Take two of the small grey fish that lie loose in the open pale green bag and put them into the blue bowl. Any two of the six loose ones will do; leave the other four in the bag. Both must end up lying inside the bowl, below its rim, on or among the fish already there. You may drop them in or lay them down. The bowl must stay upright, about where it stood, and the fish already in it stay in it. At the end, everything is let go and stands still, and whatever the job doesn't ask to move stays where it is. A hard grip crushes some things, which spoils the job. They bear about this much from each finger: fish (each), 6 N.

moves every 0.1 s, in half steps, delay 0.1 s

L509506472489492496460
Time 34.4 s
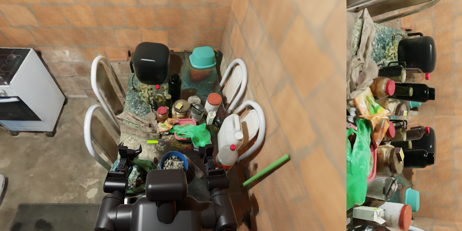C557 R552791389484523596599500517107e570790252 L441792385512525596599501488107e432791247

L518512444478482492460
L521506449482486493460e509494472
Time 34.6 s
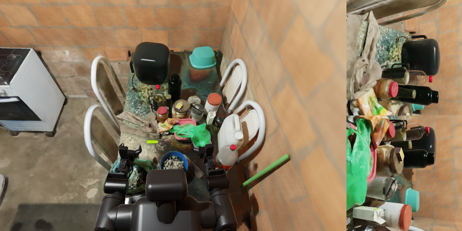C557 R552791389484523596599500517107e570790252 L441793381507530595600499492090e434791246

L521506447484488493460e501492473
L519514438479484494460
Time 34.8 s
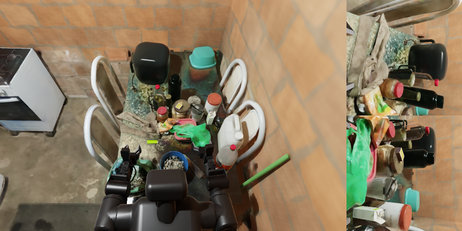C557 R552791389484523596599500517107e570790252 L443794377504534594600496497067e436791244

L523512447482486493460
L525512449482486491475e525494481
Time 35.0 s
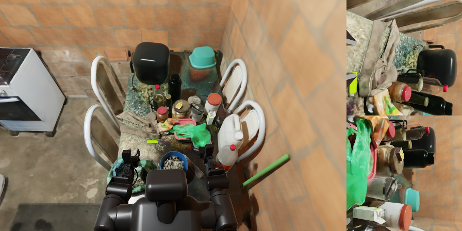C557 R552791389484523596599500517107e570790252 L445796370499543590600494504034e438790240

L521520437476482492488e519492480
L517514450482488493500
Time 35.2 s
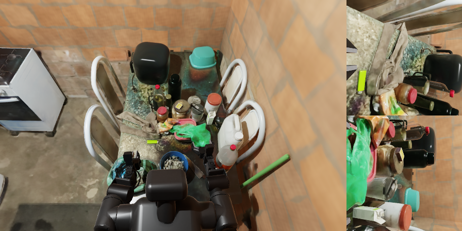C557 R552791389484523596599500517107e570790252 L447798364494549587599492511017e441789239

L520518452482486491500
L520530442476480492500
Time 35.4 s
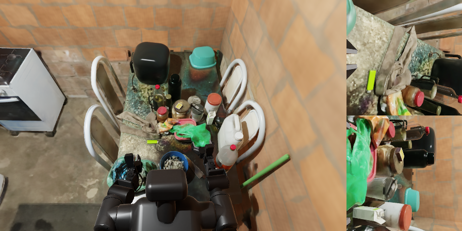C557 R552791389484523596599500517107e570790252 L448799359492555583598490517015e443789237

L514522457483488495500
L515530461482488493500e490496490
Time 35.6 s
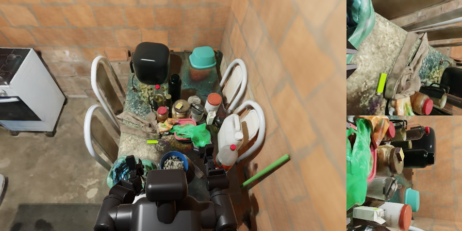C557 R552791389484523596599500517107e570790252 L450802354488562578597489524015e443788236

L513542451476480492500e490496492
L512538463481488495500
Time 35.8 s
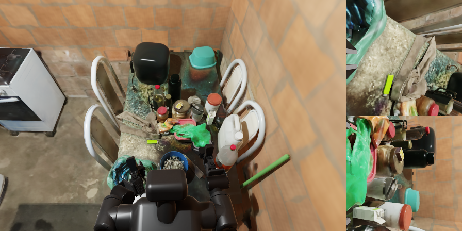C557 R552791389484523596599500517107e570790252 L451805350485567573595488530015e443788235

L511544472481488493500
L510558468476482490500
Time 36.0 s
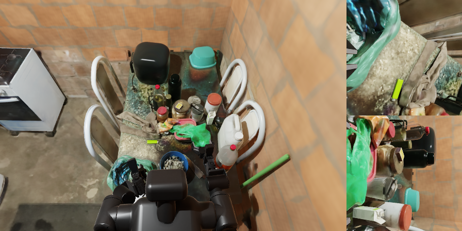C557 R552791389484523596599500517107e570790252 L452807347484571569593489534015e442787234

L510546476482486493500e488502502
L507550484483488495500e491504508
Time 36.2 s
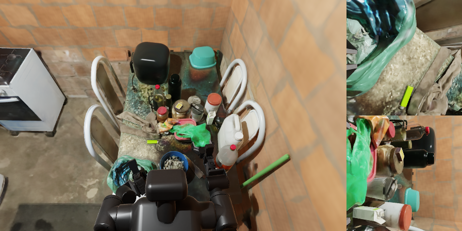C557 R552791389484523596599500517107e570790252 L453814343481578560590489542015e443787234

L504564489481486493500
L505560493481486493500
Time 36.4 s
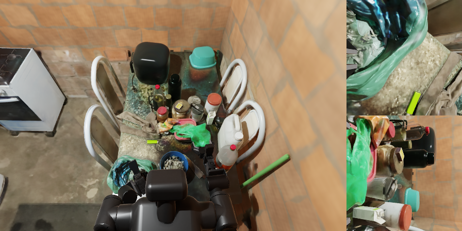C557 R552791389484523596599500517107e570790252 L454819341480582554588490547015e443788235

L502550498489492496500e478506514
L497542507e461504509
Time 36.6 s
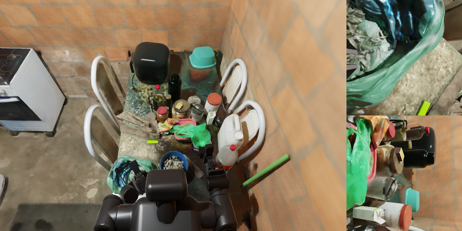C557 R552791389484523596599500517107e570790252 L454825341480585548585491552015e443788236

L496536503
L498528502498500500500
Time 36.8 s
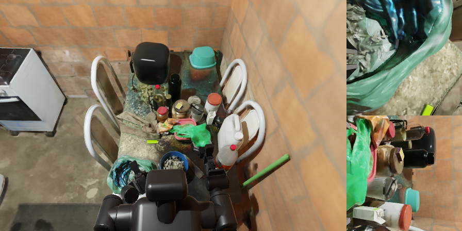C557 R552791389484523596599500517107e570790252 L454829341480586548585490552015e440788237

L500524502e462502513
L501518504e452502515
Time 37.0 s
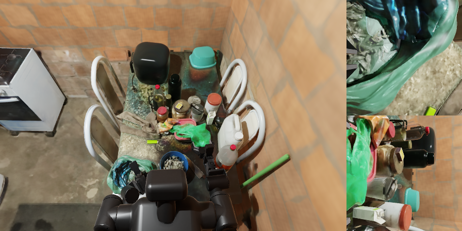C557 R552791389484523596599500517107e570790252 L454832341480586547584491553015e438788237

L496516503
L498516502
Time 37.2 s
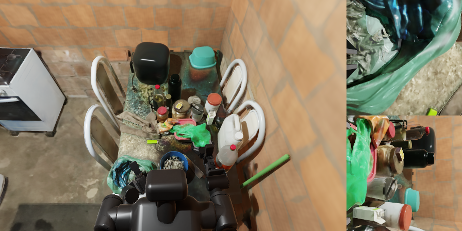C557 R552791389484523596599500517107e570790252 L454834342480586547584491553015e433789239

L500516502498498500500e472500513
L500516502e466500514
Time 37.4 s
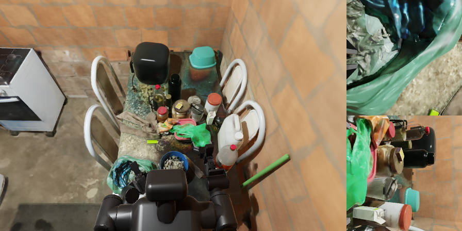C557 R552791389484523596599500517107e570790252 L453835342480586547584491553015e432789239

L498510502
L500504502
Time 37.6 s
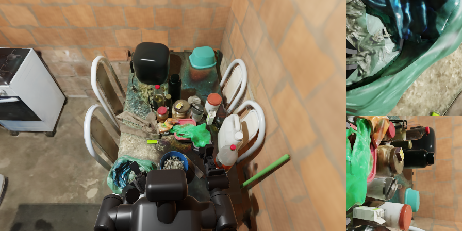C557 R552791389484523596599500517107e570790252 L453837342479586546584491554015e429789240

hold
hold
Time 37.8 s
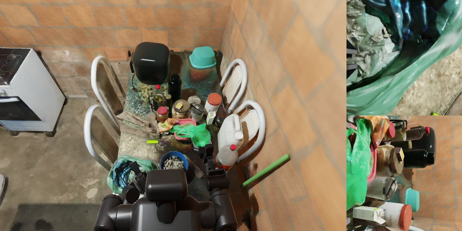C557 R552791389484523596599500517107e570790252 L453837342479586546584492554015e429789241

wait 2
L497512509
L492520514
L489520516
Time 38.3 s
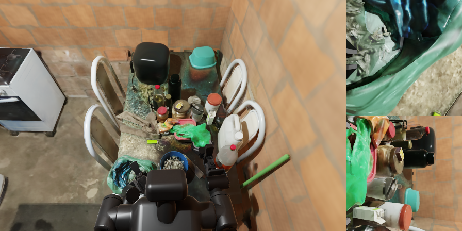C557 R552791389484523596599500517107e570790252 L453838343480587546584491553015e428789241

L488516514e477500518
L490514512e473500519
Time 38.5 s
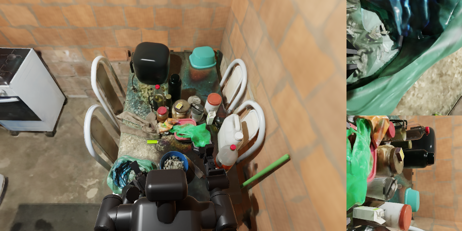C557 R552791389484523596599500517107e570790252 L453840344480587546584491553015e428789242

L494510509
L496508509
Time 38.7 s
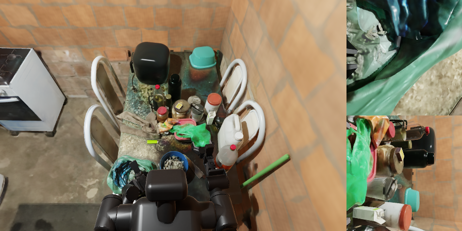C557 R552791389484523596599500517107e570790252 L452842345479586546584491554015e425789244

L496510509
L496512509
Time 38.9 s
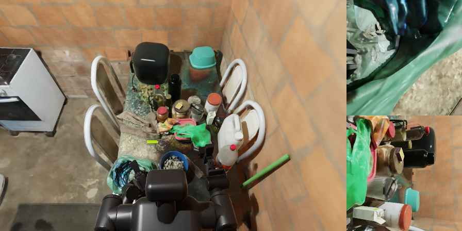C557 R552791389484523596599500517107e570790252 L451842346480586546584491553015e425789245

L495508507e484500513
L497504505e483498509
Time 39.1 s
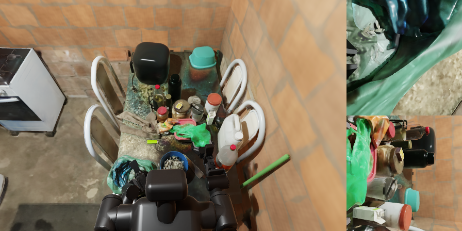C557 R552791389484523596599500517107e570790252 L451844347480587546584491554015e424789246

hold
hold
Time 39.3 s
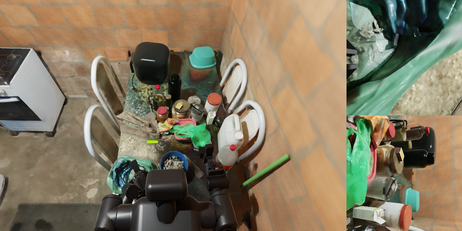C557 R552791389484523596599500517107e570790252 L451844347480586546584491553015e423789247

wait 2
L498500500500498500493
L498500500500498500493
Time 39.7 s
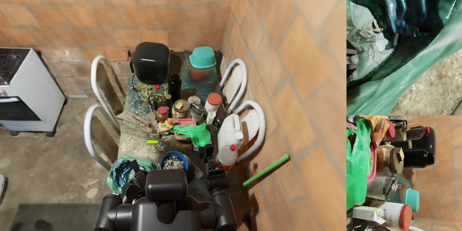C557 R552791389484523596599500517107e570790252 L451844347480586546584491554014e423789247

hold
hold
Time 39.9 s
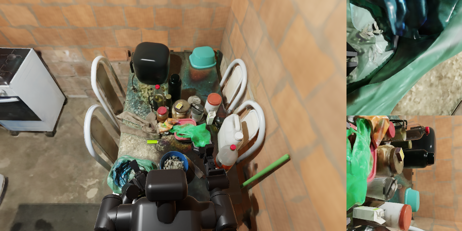C557 R552791389484523596599500517107e570790252 L451844347479586546584491554009e423789247

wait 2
L501490496
L503480491
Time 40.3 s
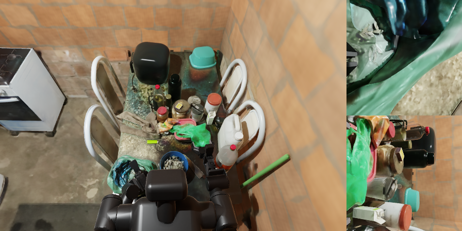C557 R552791389484523596599500517107e570790252 L451844347479586546584491554008e423789247

L507452484
L510432478
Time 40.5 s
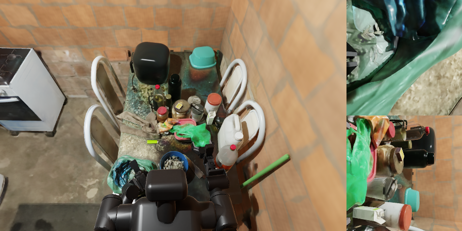C557 R552791389484523596599500517107e570790252 L451842347479586546584491554008e423789247

L508454486
L503486495
